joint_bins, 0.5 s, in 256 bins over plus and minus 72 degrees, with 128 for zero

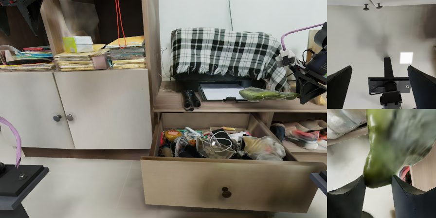R joints -12 92 60 -45 -26 -86, 323 -424 76, 28 39 -88, 95 -27 19, 37. L joints 11 86 111 -88 5 11, 274 443 314, 45 0 -89, -2 -100 -1, 87. Camera -244 -9 289, 91 8 -41, 7 -100 -4

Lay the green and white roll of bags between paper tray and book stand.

104 164 161 117 119 96 1 128 128 128 128 128 128 255
